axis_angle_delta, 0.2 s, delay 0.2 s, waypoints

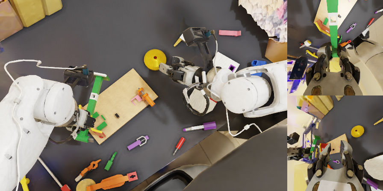R 425 -175 198, 79 31 -53, -12 -77 -63, 29. L 417 89 185, -10 -14 -99, -74 -65 17, 16. Camera 208 46 1001, 22 -15 -96, -56 -83 0

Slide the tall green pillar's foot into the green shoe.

right position: -0.2 2.9 0.3; rotation: 0.82 -0.32 -0.47 11.6; gripper: 2.9
left position: -1.8 -6.3 1.4; rotation: -0.24 0.22 0.94 10.7; gripper: 0.0
